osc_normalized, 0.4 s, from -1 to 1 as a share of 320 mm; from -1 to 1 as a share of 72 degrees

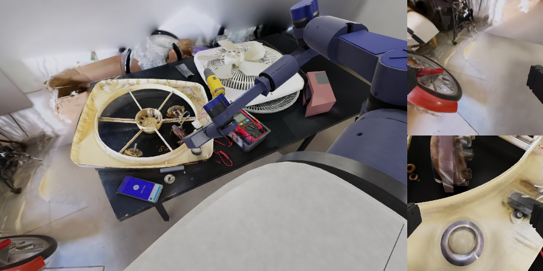R 397 -358 104, 61 -8 -79, -9 -100 3, 80. L 591 418 54, 83 -2 -56, 0 -100 3, 82. Base. Head -43 53. Camera 23 -54 739, 44 -41 -80, -68 -73 0

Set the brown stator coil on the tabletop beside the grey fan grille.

[0.094, 0.020, 0.136, 0.008, 0.095, 0.038, -0.94, 0.000, 0.000, 0.000, 0.000, 0.000, 0.000, -1.00, 0.000, 0.000, 0.000, 0.000, 0.000]
